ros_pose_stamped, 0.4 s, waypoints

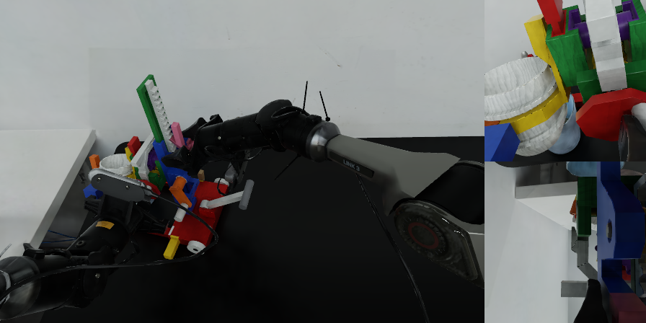R 433 168 229, 24 88 -42, -96 26 0, 56. L 368 233 173, 89 -10 -44, -23 -94 -26, 12. Camera 20 25 635, 68 3 -73, -1 -100 -4
right_pose: {position: {x: 0.4334, y: 0.1676, z: 0.2286}, orientation: {x: -0.511, y: 0.669, z: 0.327, w: 0.429}}
right_gripper: {position: 0.0558}
left_pose: {position: {x: 0.3684, y: 0.2331, z: 0.1732}, orientation: {x: -0.832, y: 0.170, z: -0.527, w: 0.048}}
left_gripper: {position: 0.0118}

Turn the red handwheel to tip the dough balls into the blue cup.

right_pose: {position: {x: 0.4308, y: 0.1675, z: 0.2050}, orientation: {x: -0.511, y: 0.680, z: 0.327, w: 0.412}}
right_gripper: {position: 0.0149}
left_pose: {position: {x: 0.3799, y: 0.2548, z: 0.1915}, orientation: {x: -0.825, y: 0.152, z: -0.543, w: 0.046}}
left_gripper: {position: 0.0052}
